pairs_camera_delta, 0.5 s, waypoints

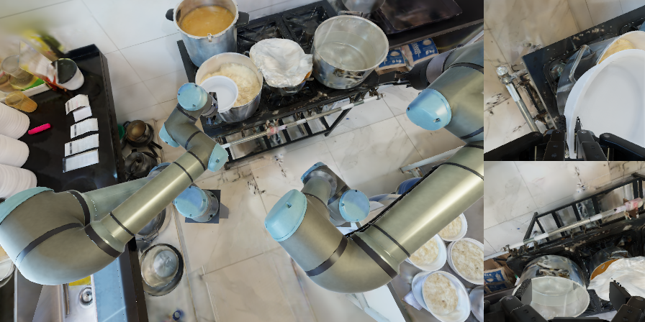R 488 -252 641, 5 -21 98, -100 -5 4, 88. L -113 -218 861, 9 -13 99, 11 -98 -14, 9. Camera 986, -3 -29 -96

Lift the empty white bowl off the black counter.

L: position x=+93 y=+72 z=-33 rotation rx=+0.0 ry=+6.3 rz=+19.9 grip=-1
